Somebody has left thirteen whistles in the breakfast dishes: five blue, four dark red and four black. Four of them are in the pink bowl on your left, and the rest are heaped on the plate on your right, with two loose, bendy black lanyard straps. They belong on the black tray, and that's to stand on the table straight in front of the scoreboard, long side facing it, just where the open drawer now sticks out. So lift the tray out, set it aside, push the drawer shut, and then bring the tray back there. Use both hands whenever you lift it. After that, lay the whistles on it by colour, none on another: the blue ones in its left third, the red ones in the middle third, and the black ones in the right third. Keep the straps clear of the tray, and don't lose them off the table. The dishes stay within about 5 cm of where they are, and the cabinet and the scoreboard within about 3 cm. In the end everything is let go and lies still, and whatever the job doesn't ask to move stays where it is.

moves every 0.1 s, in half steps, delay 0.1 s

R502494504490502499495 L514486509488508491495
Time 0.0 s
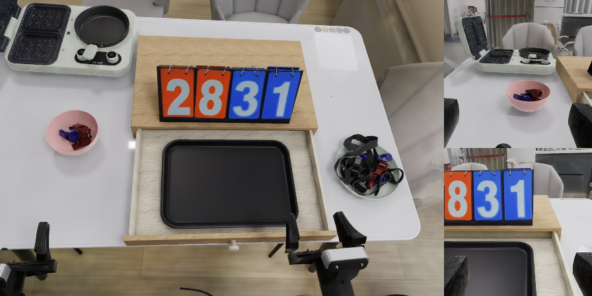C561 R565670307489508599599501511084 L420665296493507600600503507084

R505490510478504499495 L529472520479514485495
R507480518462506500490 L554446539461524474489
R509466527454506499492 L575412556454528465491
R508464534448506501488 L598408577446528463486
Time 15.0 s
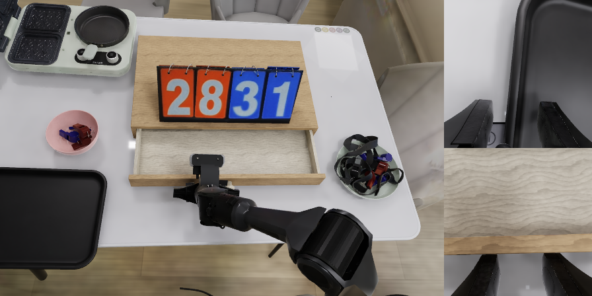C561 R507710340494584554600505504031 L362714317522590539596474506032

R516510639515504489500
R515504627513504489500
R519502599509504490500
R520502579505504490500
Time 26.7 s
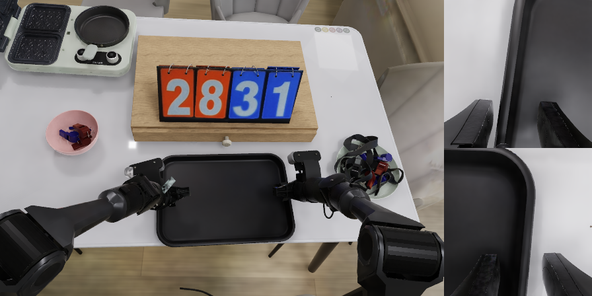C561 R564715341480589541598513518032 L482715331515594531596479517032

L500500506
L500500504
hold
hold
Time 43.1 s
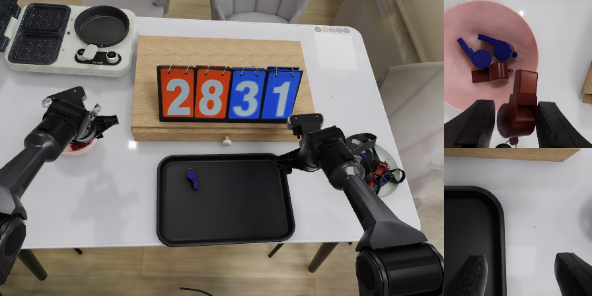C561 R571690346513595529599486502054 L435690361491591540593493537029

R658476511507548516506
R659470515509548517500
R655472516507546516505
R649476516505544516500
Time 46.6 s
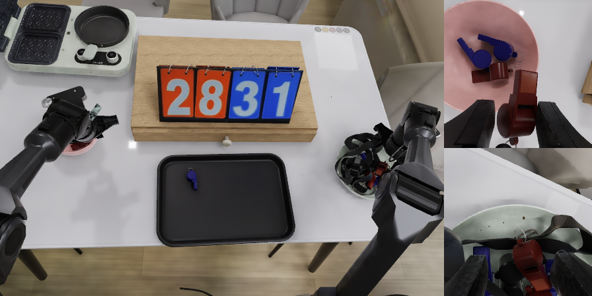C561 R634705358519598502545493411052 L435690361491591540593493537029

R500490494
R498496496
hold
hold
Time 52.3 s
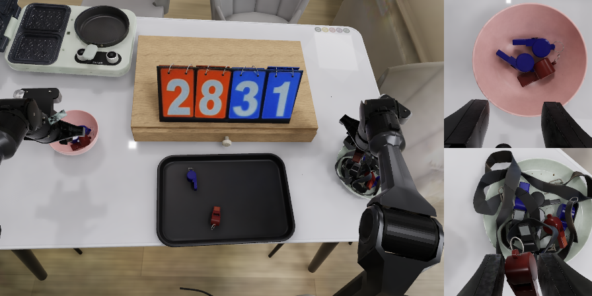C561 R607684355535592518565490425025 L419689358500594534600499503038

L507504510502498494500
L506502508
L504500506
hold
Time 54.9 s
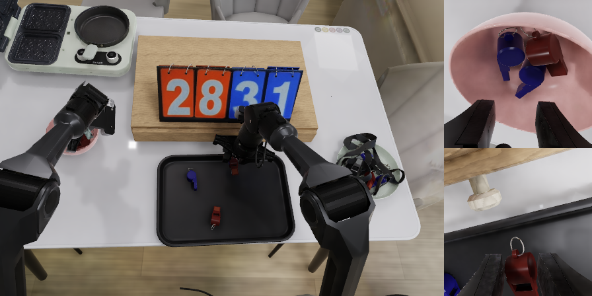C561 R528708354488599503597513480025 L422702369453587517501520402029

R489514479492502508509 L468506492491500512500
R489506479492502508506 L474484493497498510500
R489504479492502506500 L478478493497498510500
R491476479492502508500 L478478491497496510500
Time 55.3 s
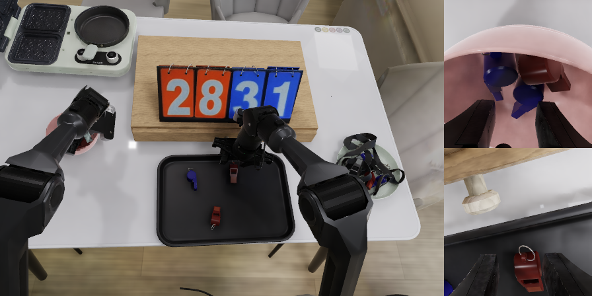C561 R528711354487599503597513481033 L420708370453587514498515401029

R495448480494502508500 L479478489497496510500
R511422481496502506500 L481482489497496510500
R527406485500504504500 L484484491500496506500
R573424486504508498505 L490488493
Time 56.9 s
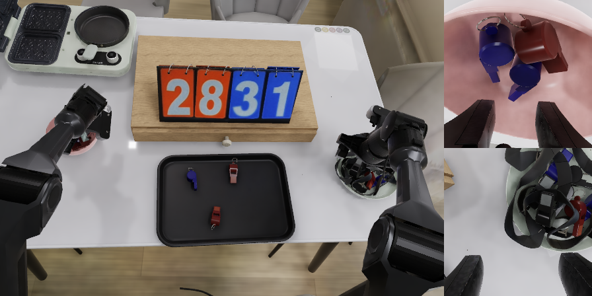C561 R605686348509597522590501457061 L417705368449585513499514401029

R606486504510510493500
R560496505508506498500
R528500510506504500500
R507500510
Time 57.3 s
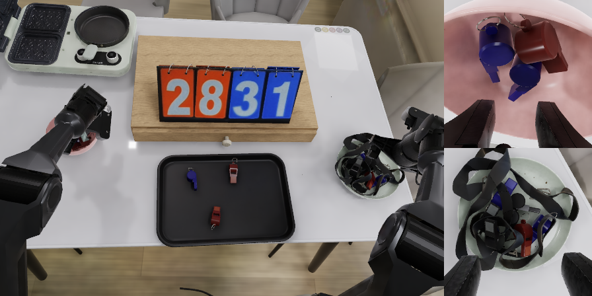C561 R621683346515596525588498453064 L417705368449585513499514401029

R503500512
R501500512
R501500510
R502500508
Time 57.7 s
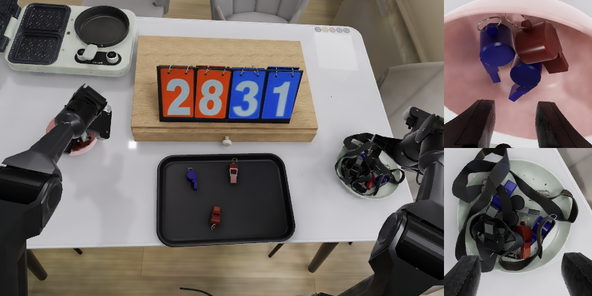C561 R621683347515596525588499452064 L417705368449585513499514401029

R502500506
hold
hold
hold
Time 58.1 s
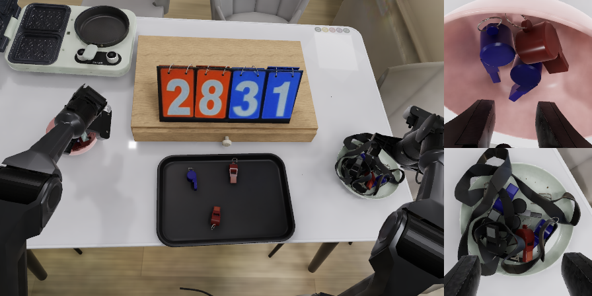C561 R621683348514595526588500452064 L417705368449585513499514401029

hold
R486516499505506490468
R470534500507510480468
R448558499512520467483
R436568501516524457500
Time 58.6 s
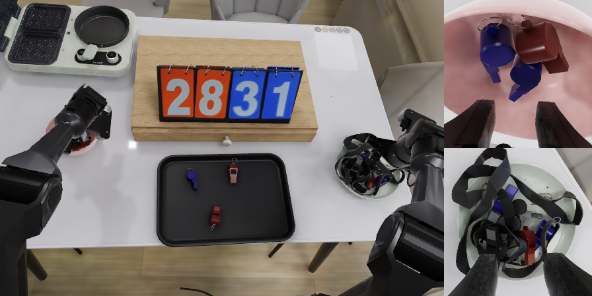C561 R619687348521594528585496448034 L417705368449585513499514401029

R450566503516522461500
R470560506516516469500
R494552508509506480500
R508556504503502488500
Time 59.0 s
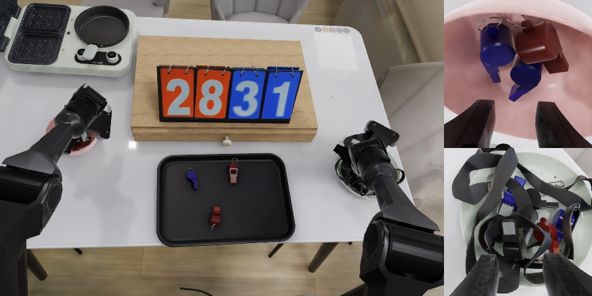C561 R611697349542585531576486437033 L417705368449585513499514401029

R510542499496498492500
R506524492494498494500
R505512488494498494500
R505508488492498494500
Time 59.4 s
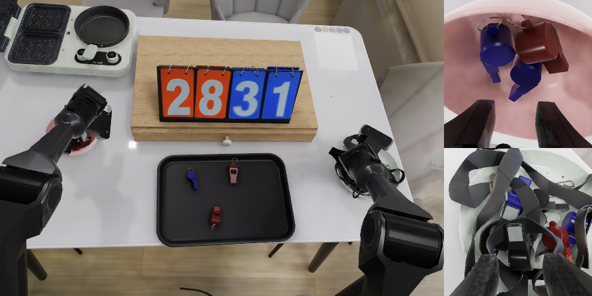C561 R611702350544584533576486436033 L417705368449585513499514401029

R505508486492498494500
R505506486492496494500
R505506488492498494500
R505504490494500496500
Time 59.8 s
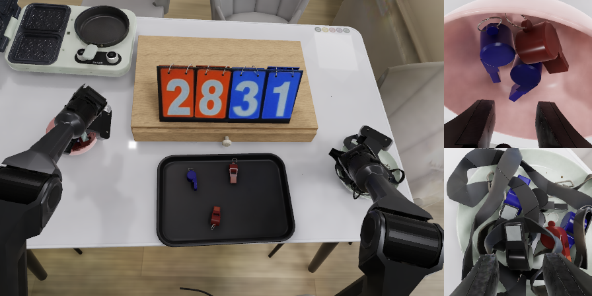C561 R611703350545583533576484437033 L417705368449585513499514401029

R504502494
R502502494
hold
hold
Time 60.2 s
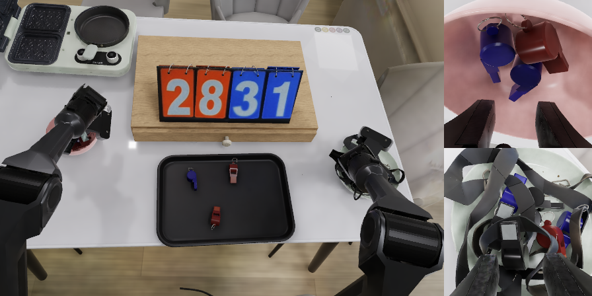C561 R612703349546583532576482437033 L417705368449585513499514401029

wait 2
R498506504 L494504500
R496510506 L486508499
R499518510 L480520503
R503520512 L474528507
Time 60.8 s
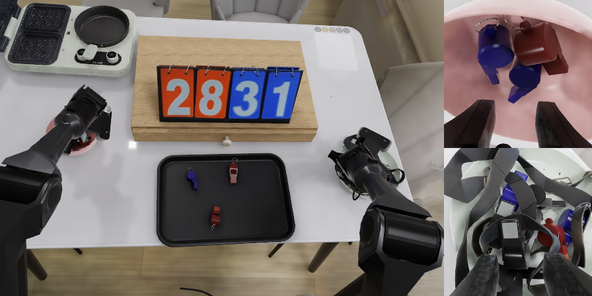C561 R612705349546583531576482437033 L417706368449585513499514401029

R509522515 L474534507
R511520517 L476540505
R507510514 L484532501
R507502510 L490522501
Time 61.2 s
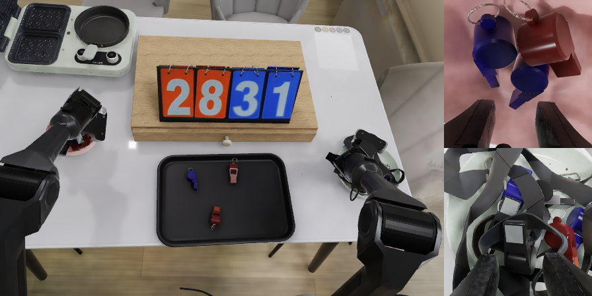C561 R612709350546584530576481438033 L414709369449585514499515401029

R508500506 L494512500
R506498506 L494510500
R508498506 L494508500
R508498506 L494510500
R506498504 L496508500
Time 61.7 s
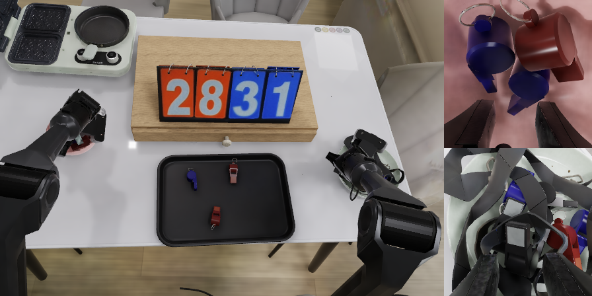C561 R612709351546583531576481438033 L413711369449585514499515401029

R504498502502500500466 L498506500498500500472
R502498502502500500466 L498502500498500500472
R500498502502500500478 L498500500500500500487
R500498502500500500478 L500498500500500500494
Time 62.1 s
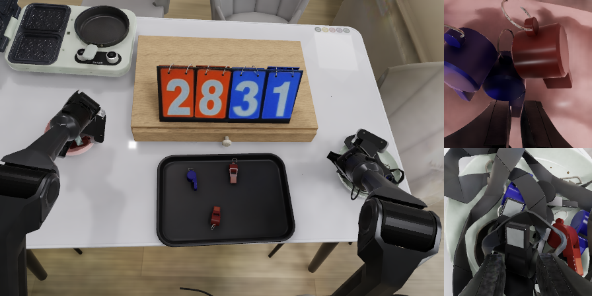C561 R613709351546583531576482437023 L412712369449585513499514401007

R498498502500500500478 L502498502500500500494
L500498500500500500494
hold
hold
R496492500 L504492498
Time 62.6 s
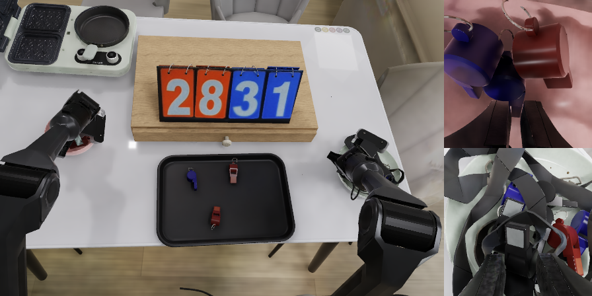C561 R613709351546583531576482437023 L412712369449585513499514401007

R492486496 L510484497
R488474491500498500483 L522468495
R489460483 L534454494
R487438481 L549434491508500500495
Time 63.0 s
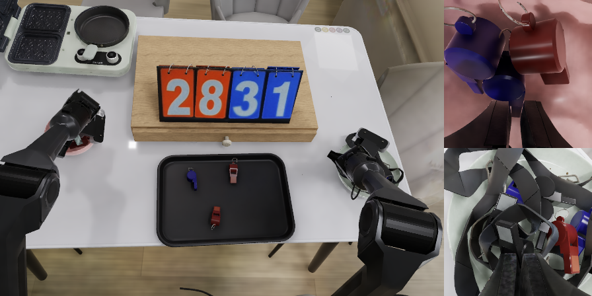C561 R613707351545583532576483437000 L413710369448585512500513401007

R500500500500500500500 L500500500500500500495
R500500500 L500500500
R498504504 L496506498
R498494500
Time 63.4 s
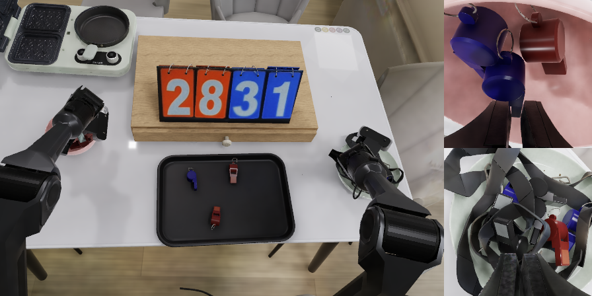C561 R612704350546583531575482437000 L415707369448585512499514401007

R498494500 L506496500
R498494500 L506498498
R498494500 L506498498
R498494500 L504500498
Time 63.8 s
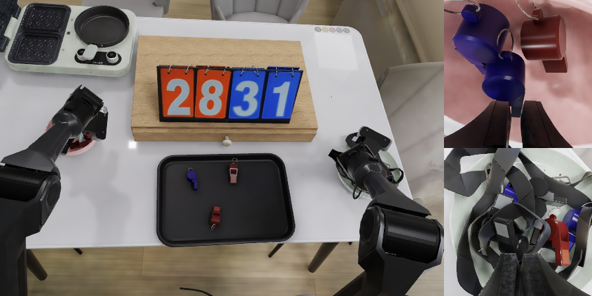C561 R612704350546583531576482437000 L414707369448585512499514401007

R498494500
hold
hold
hold
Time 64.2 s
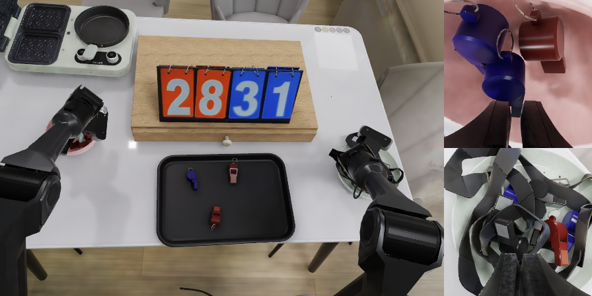C561 R612703350546583531576482437000 L415707368448585512500513401007

hold
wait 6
R492474492 L524468495510502501494
R485446485498500500500 L549438489518502501494
R484420495489500511500 L549438483523484487494
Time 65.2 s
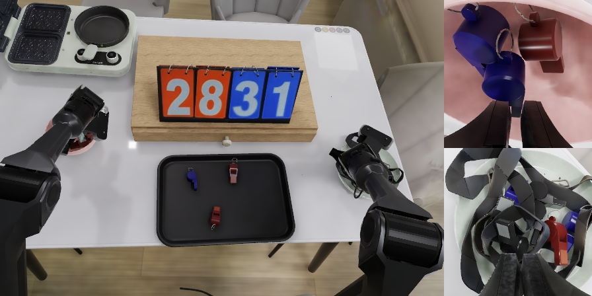C561 R611701350545583532576483437000 L417705368449585513500515401007

R487404511481498525500 L537456480523466475494
R487410523478496531500 L519480475518450461494
R489426521478494531500 L510492472516442455494
R493466512485496521500 L507492474517438451494
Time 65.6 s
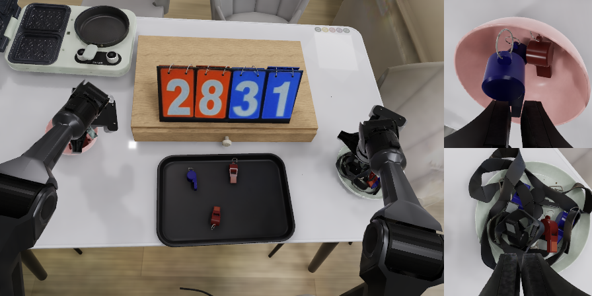C561 R609686352535590525579487439000 L425697366458589516519526405007

R500492506491498512500 L509490476519436451494
R502504504 L513492475519436449494
R504504506 L515494475519438449494
R506502506 L517494477521438447494
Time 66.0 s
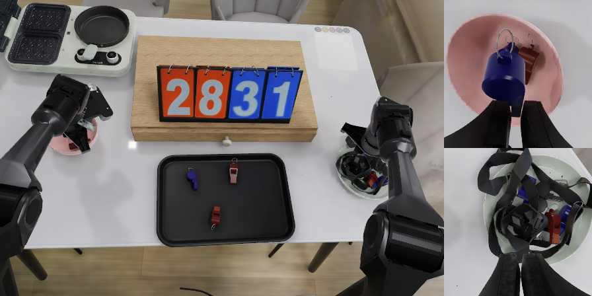C561 R608683352528594521580489441000 L427693362476596513556525421007

R506500506 L519494483523438447494
R504500506 L519494485523438447494
R502500504 L519494487523438447494
L516496493520448455494
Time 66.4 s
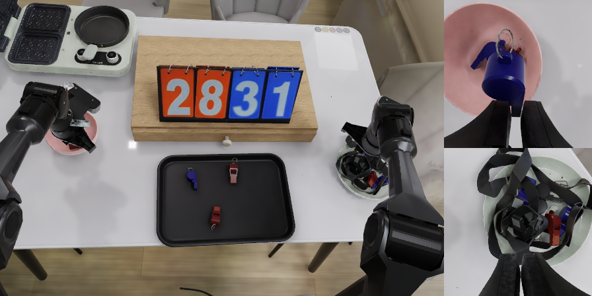C561 R608683353528594521580489441000 L429690357495598518584514447007

L516498499518456461494
L512502507514472473494
L507504512509482482494
L503506514507490490494
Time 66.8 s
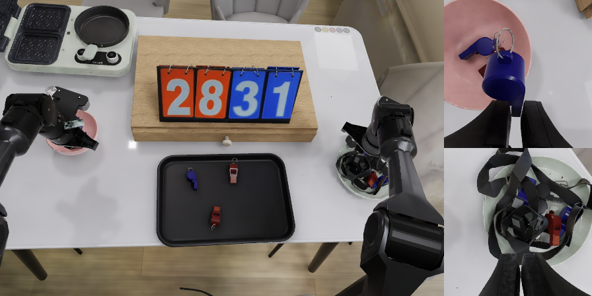C561 R608683353528594520580489441000 L431688355506597525594503466007

L501508514506492492494
L501508514506492492494
L501508514506492492494
L501506510504494494494
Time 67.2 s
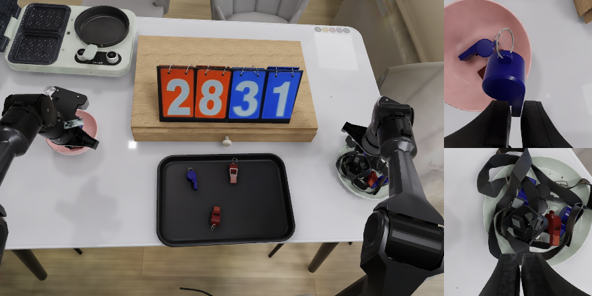C561 R608683353528594521580489441000 L431688355507596526595501468007

L502506506
L500506504
L500506502
L500506500
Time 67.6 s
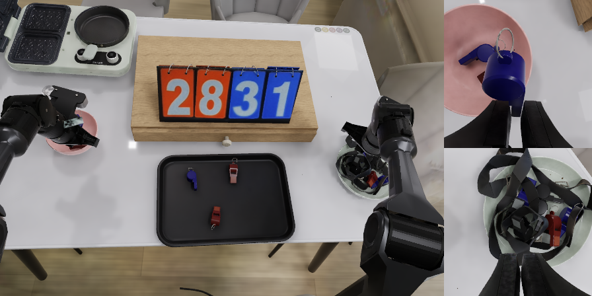C561 R608683353528594521580489441000 L431688357509596528595500470007

hold
hold
hold
hold
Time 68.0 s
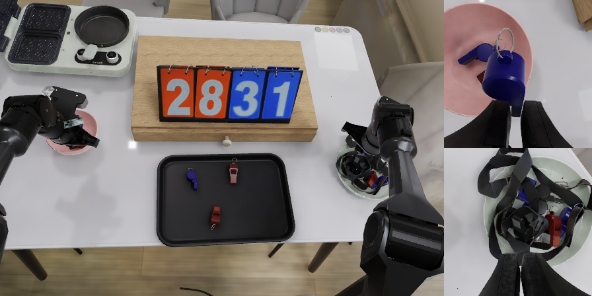C561 R608683353528594521580489441000 L431689357509596528595500470007

hold
R529498490502494506532
R555498479501486510532
R576496470503478514540
R578494468505474516537
R549492483505482510523
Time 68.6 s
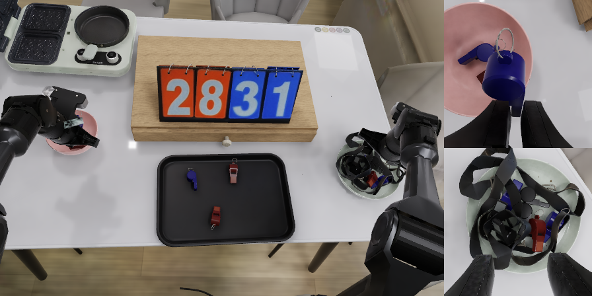C561 R618684349520595523584495445049 L431689357509596528595500470007

R518496495504488506507
R496498502502494504500
R490498505
R490498505
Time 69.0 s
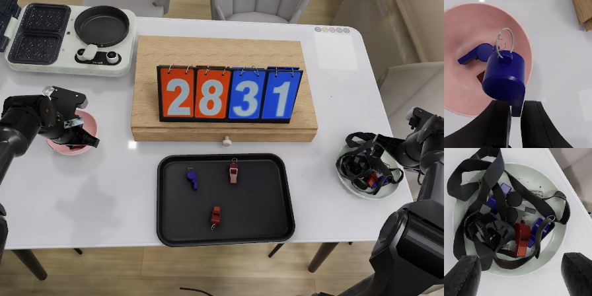C561 R623683347516595526587499450064 L431689357509596528595500470007

R492498504
R492500502
R494500502
R496500500
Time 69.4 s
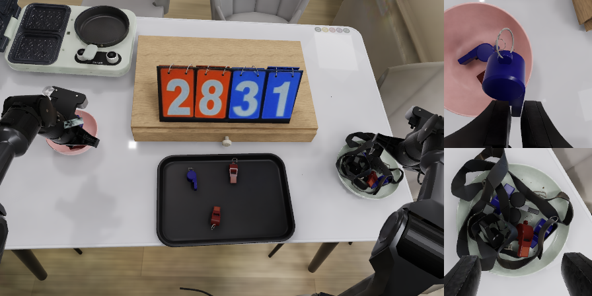C561 R623683348515595526587500451064 L431689357509596528595500470007

hold
hold
hold
R497520484512510507466
R496540468521518513466
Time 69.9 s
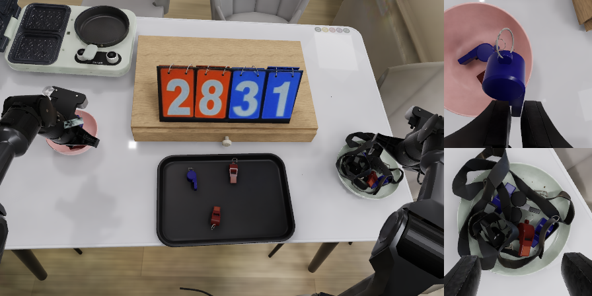C561 R622683347514595526587501451057 L431689357509596528595500470007

R497564446539530520480
R499574436549538523500
R504572458543534518500
R509564486534526510500
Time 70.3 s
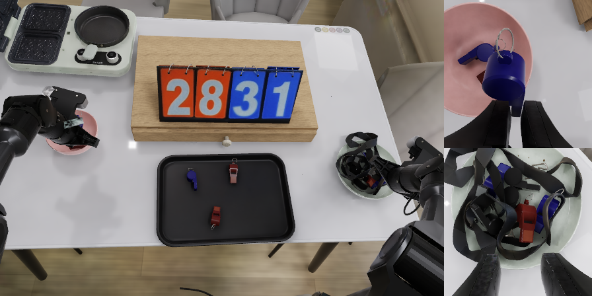C561 R620694338507591542578521441030 L431689357509596528595500470007

R513556513520516503500
R515556525508510502500
R509544517502506502500
R502528506
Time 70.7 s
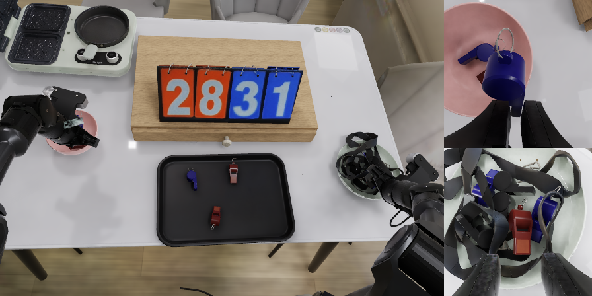C561 R622703339510585551572530437030 L431689357509596528595500470007

R498512502
R496510498
R494510498
R494510498
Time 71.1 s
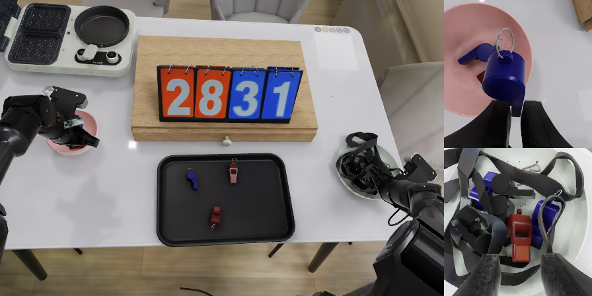C561 R622704340510585552572530438030 L431689357509596528595500470007

R494510496
R496508496
R498504498
hold
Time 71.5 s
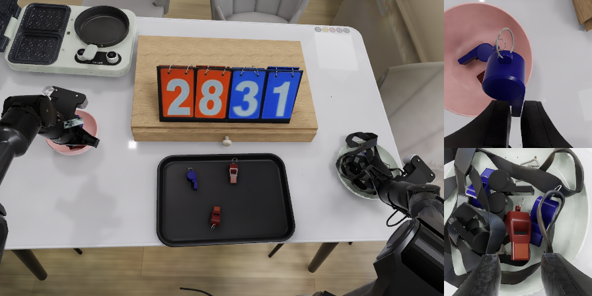C561 R622705340510585551571530437030 L431689357509596528595500470007

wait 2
R502512506 L523504483494500498494
R505526514 L544508468488500495494
R507532518 L579512440478498493494
R507528522 L607514418470498490494
